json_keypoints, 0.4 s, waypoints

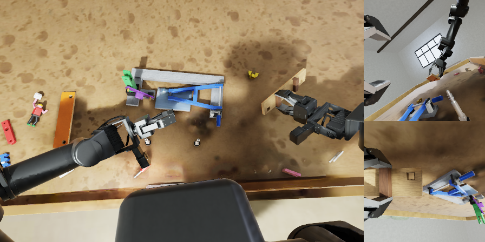R 423 -401 109, 69 48 -54, 48 27 84, 56. L 375 -1 202, 22 -97 13, 51 0 -86, 79. Camera 146 -2 848, 30 -4 -95, -11 -99 0
{"right": {"points": [340.2, -458.0, 174.3, 405.2, -411.0, 77.2, 441.3, -390.8, 140.9]}, "left": {"points": [348.0, 114.5, 186.6, 400.0, -1.3, 159.6, 349.9, -1.4, 245.0]}}

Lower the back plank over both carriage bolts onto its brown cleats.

{"right": {"points": [325.5, -348.1, 178.1, 389.7, -264.3, 113.2, 395.1, -245.8, 171.6]}, "left": {"points": [347.9, 114.4, 186.6, 400.2, -1.4, 159.1, 349.3, -1.5, 245.6]}}
